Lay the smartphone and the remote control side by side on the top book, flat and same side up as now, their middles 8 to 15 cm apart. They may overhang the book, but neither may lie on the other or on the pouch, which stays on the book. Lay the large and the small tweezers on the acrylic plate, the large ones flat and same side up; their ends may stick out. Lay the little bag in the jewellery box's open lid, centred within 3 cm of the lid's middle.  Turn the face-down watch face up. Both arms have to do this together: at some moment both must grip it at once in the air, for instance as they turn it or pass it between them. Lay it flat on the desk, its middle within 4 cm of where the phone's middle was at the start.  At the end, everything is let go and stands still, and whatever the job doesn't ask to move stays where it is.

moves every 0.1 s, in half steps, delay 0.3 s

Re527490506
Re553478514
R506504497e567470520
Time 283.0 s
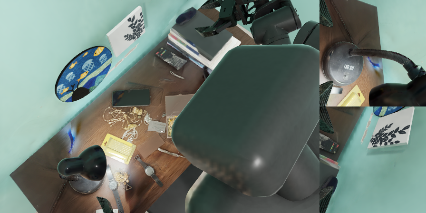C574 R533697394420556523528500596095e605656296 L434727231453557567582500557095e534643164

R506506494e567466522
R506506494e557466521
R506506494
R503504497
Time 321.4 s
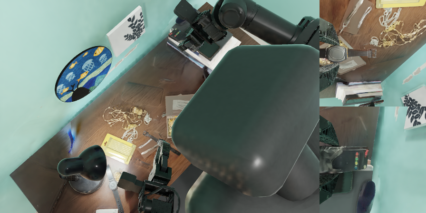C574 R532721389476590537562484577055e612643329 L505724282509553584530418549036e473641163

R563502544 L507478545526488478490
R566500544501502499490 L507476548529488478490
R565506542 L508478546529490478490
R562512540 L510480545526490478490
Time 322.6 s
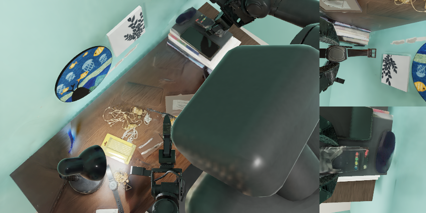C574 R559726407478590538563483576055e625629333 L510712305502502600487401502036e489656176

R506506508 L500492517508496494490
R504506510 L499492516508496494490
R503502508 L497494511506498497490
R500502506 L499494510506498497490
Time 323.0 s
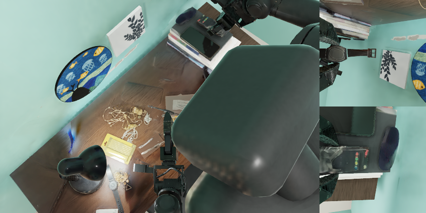C574 R561728408478590538563483576055e625629333 L511710308499495600482402495036e492657179

R499502507 L499492513507498496490
R500504506 L500492514506498494490
R497500506 L497494509
R496498504 L499498504
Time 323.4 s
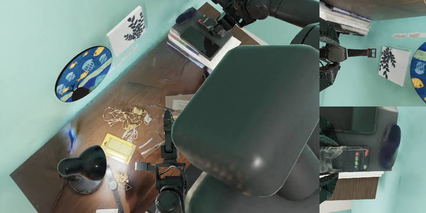C574 R562729409479590538563483576055e624629333 L511709309498492600479403492036e493658181

R496496504
R497496503 L499498501
R497498503 L497496503
R497498503 L497496503
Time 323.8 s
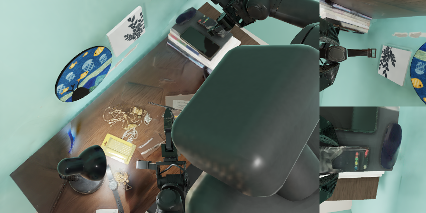C574 R562729409478590538563483576055e624629333 L511709310497491600478403491036e494659182

L499496501
hold
hold
hold
hold
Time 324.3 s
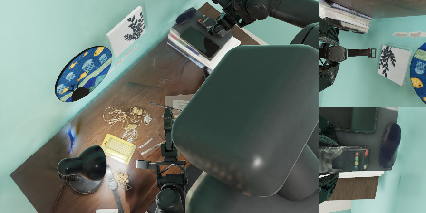C574 R561729409478590539563483576055e624629333 L511709310497491600478403490036e494659183

R500500500500500500514
R500500500500500500514
R500498500500500500512
R500498500500500500506
R500484497497500503500
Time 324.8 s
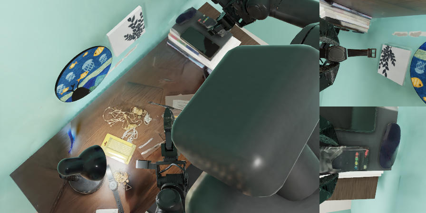C574 R561729410478590539563483576064e624629334 L511709310497490600478403490036e494659183

R501472493
R498452479486500506500
R493438458475498509500
R488444452475496512473
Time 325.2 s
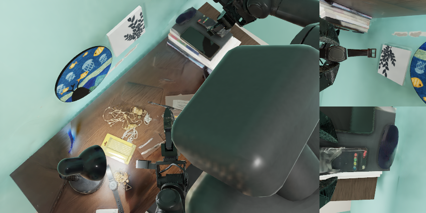C574 R561726409477590538563485576067e625627334 L511709310497491600478403490036e494659183

R483466442475496512473
R490486446478498509478
R486488448478498509491
R483490437475498509500
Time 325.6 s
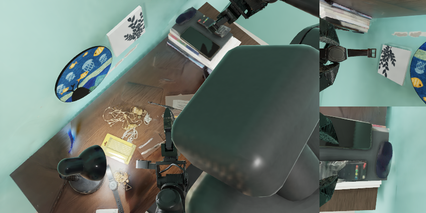C574 R557716398468593519562505578049e628623335 L511709310497491600478403490036e494659183

R484492441478498509500
R482492441478498509500
R480492431475498512500
R480492440478498512500
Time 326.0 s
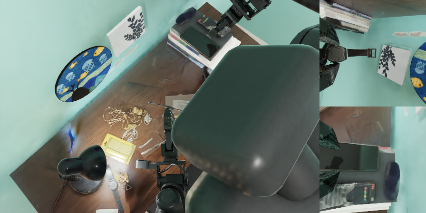C574 R553713385460592502560525576041e629622335 L511709310497491600478403490036e494659183

R483494440476498510500
R481492433473498511500
R483494440476498508500
R480494440478498509500
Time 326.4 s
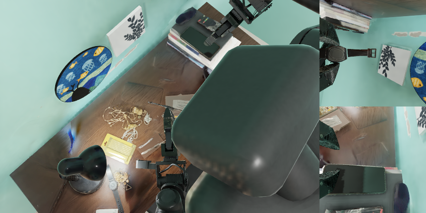C574 R548711372452587485555543572041e629622334 L511709310497491600478403490036e494659183

R477492434475498512500
R482492438476498510500
R480492440476498510500e499496504
R477490434473498511500e497496506
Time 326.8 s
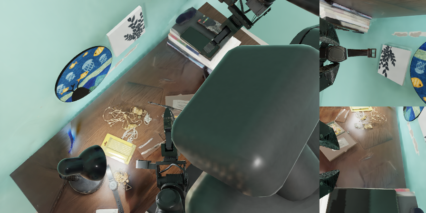C574 R544709361447580471551557565041e628623334 L511709310497491600478403490036e494659183

R486496440476498508500
R483494440476498510500
R477490434475498512500
R479492438476498510500
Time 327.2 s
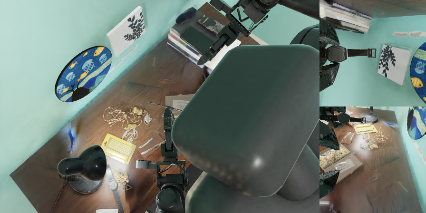C574 R540707348442570458545571554041e628624334 L511709310497491600478403490036e494659183

R479492438476498510500
R477492434473498511500
R479492438476498510500e492510500
R473494441476498510500e487516499
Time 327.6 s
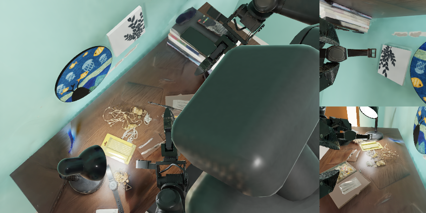C574 R535705334437554444537584540041e626627333 L511709310497491600478403490036e494659183

R473498438473498511500
R470498444476498510500
R471504455482498508500
R471506467485500507500
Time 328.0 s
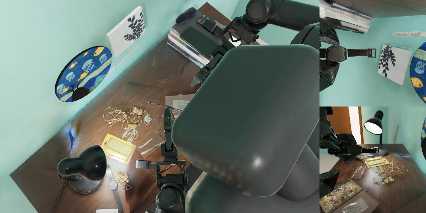C574 R530704322434538435529592525041e623631333 L511709310497491600478403490036e494659183

R474506472487500507500
R478506479490500504500
R480502484492500503500
R486502486493498504500
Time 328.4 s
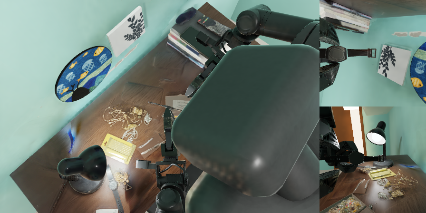C574 R525705315433529432525595516041e619636331 L511709310497491600478403490036e494659183

R493502490
R493502493
R491502492
R490502490497500500500
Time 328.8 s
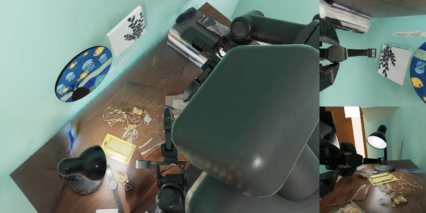C574 R522705313433524430523597512041e616639331 L511709310497491600478403490036e494659183

R490500488496500502500
R490502490
R494502494e497498506
Re499496507
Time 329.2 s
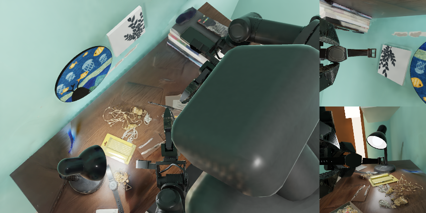C574 R521705311433523430522597511041e615640331 L511709310497491600478403490036e494659183

R504502501
hold
hold
hold
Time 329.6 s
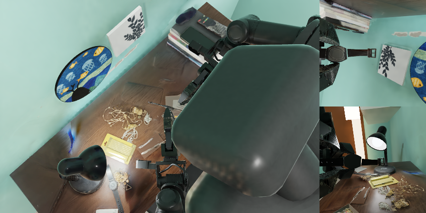C574 R520705310433523430522597510041e614640331 L511709310497491600478403490036e494659183

hold
R498506490
R494510480
R489510473499500501500
R489508473
R494504483500500503460
R498500490499500501460
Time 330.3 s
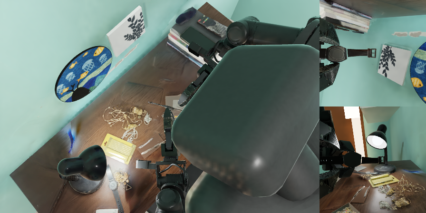C574 R519707308433523430522597511041e614641330 L511709310497491600478403490036e494659183

R500498494499500501468
R500500494499500501482
R500500494499500501482
R500500494499500499482
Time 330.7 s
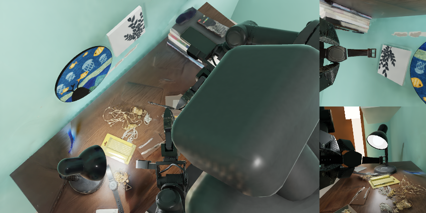C574 R518708307432522430521597511018e614642329 L511709310497491600478403490036e494659182

R501498496
hold
hold
hold
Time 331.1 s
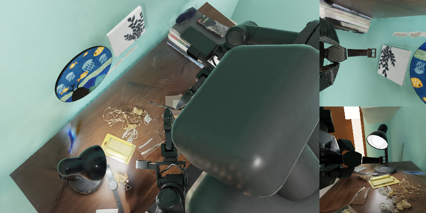C574 R518708306432522430521597511018e614642328 L511709310497491600478403490036e494659182

L500500500501500501520
L500500500501500501520
L500502500500500500518
R497502506 L500502497500500500508
R496502510507498501490 L500504486
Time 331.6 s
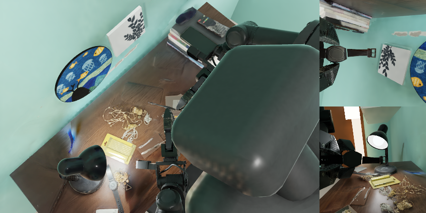C574 R519707305433522429521597510018e614642328 L511708310497490599478403490047e494659182

R498500514511498500490 L498504473
R498498520520496500490 L493506449
R499498524524494498490 L489504434
R501498523523494497490 L486506437
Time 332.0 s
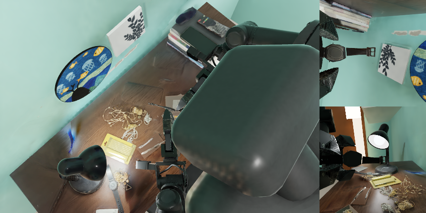C574 R518708307434526430521596515018e615641329 L510709307497490599479403489054e493658180

R495502523523494497490 L482500438
R491508521524494498490 L473494436
R486508523527494498490 L469494431
R489502520517496500490 L482496458e496480469
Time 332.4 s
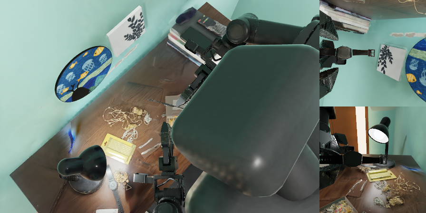C574 R518708310437539432523592532018e616639330 L507709294497490599478403489054e490654172

R474514525523494499490 L485498466e501484473
R460534533534492496490 L482494464
R444534532537490499490 L485498472
R443536534537490499490 L496498490
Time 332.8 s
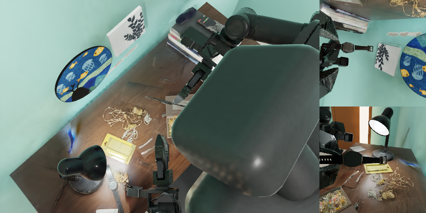C574 R515713315441552438523584548018e614639332 L503708285497490599478403489054e487650167

R458518521523494499490
R457516522523494499490
R451534531532492498490
R459520519521494501490
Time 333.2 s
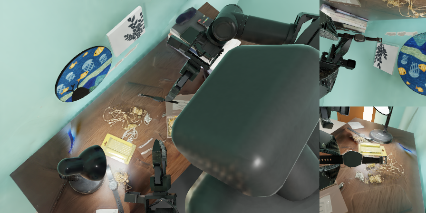C574 R506720320446566447522571567018e607643333 L502708283497490599478403490054e487649165

R457518519521494501490
R454534534532492498490
R459518519523494499490
R458520521523494499490e462516494
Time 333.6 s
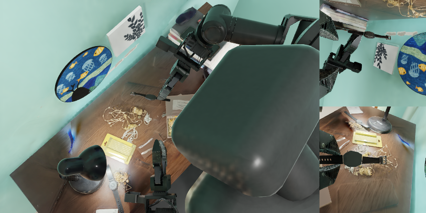C574 R500725324450574456520559578018e601645334 L502708283497490599478403490054e487648165

R453536532532492498490
R458520515520494500490
R459522517523494499490
R456538535534494496490
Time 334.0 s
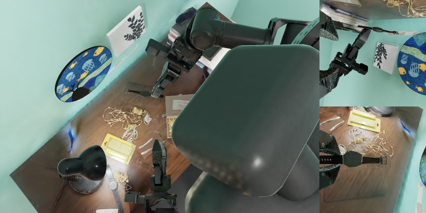C574 R492732330453583470516541590018e594648333 L502708283497490599478403490054e487648165

R464522512520494500490
R469524506520494500490
R474540516528494496490
R473536502521494498490
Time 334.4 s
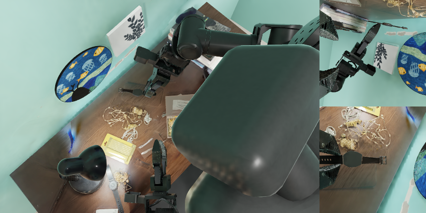C574 R485738332455587482513527596018e586650332 L502708283497490599478403490054e487648165

R480528500517496500490
R489526506514496500490
R492524500510496498490
R493520504508498500490
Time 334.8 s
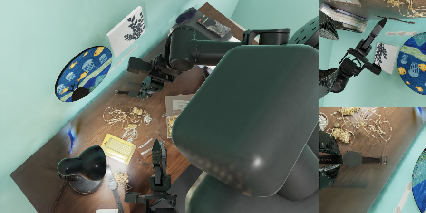C574 R481745335457590495510510599018e581652330 L502708283497490599478403490054e487648165

R492514503507500501490
R494512503507500498490
R496512502
R496512502
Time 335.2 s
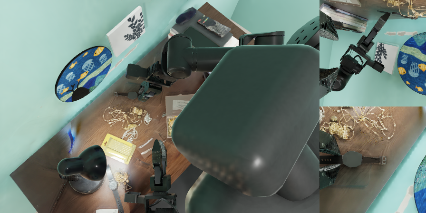C574 R480750335458591500508504600018e579653328 L502708283497490599478403490054e487648165

R496512507504498501490
R497508506
R500504503
R502504504
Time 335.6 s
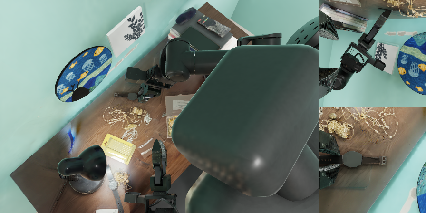C574 R480752334458591501507502600018e578653327 L502708283497490599478403490054e487648165

R502504504
R503502503
R503502503
R503504503
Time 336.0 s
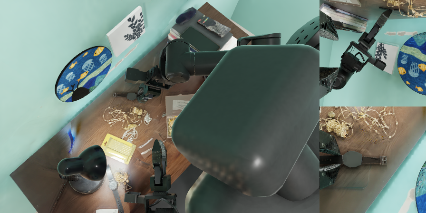C574 R479752335457590502507501600018e578653327 L502708283497490599478403490054e487648165

R503502503
R503502503
R503502503
R503502503
R503502503
R503502503
R504502501
R504502501501502499514
R504502501501502499514
R501500499499500499512
R496496496499500501506
R496482499
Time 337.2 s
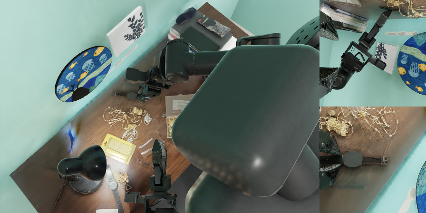C574 R480753335458591503507500600026e578653327 L502708283497490599478403490054e487648165

R497470497
R514444491
R529426484
R543418475
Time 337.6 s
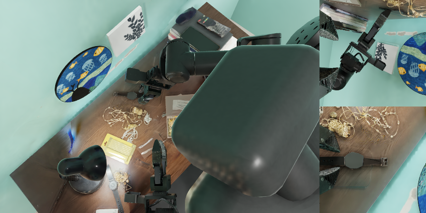C574 R480750334458591502507501600031e580653327 L502708283497490599478403490054e487648165

R554420469
R546442472
R532462481
R515480493
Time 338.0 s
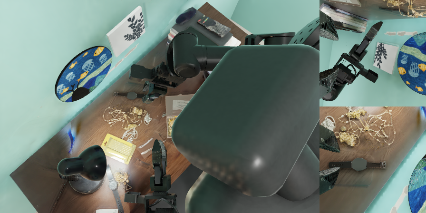C574 R488735329458591503507501600031e588652327 L502708283497490599478403490054e487648165

R504492498
hold
R499496501
R497496503
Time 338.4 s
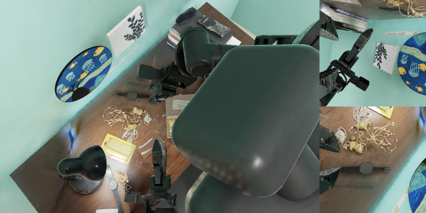C574 R493730327458591502507501600031e594652326 L502708283497490599478403490054e487648165

R499496501
hold
hold
hold
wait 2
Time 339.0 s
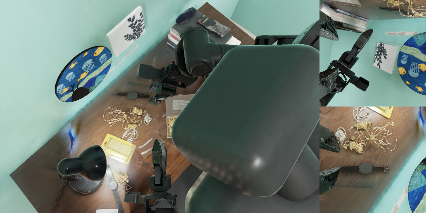C574 R492730327458591502507501600031e594652326 L502708283497490599478403490054e487648165

hold
hold
hold
hold
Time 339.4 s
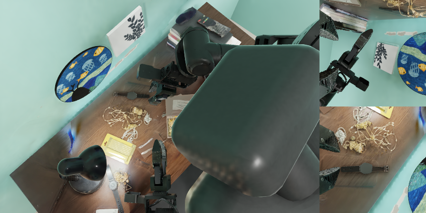C574 R492730327458591502507501600031e594652326 L502708283497490599478403490054e487648165

hold
hold
hold
hold
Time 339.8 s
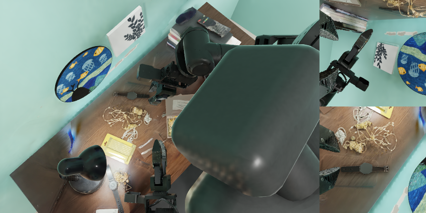C574 R492730327458591502507501600031e594652326 L502708283497490599478403490054e487648165

hold
hold
hold
hold
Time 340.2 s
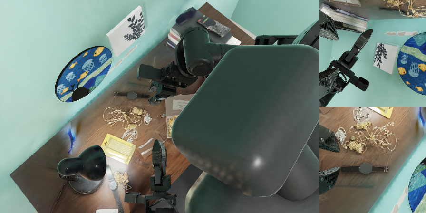C574 R492730327458591502507501600031e594652326 L502708283497490599478403490054e487648165

done
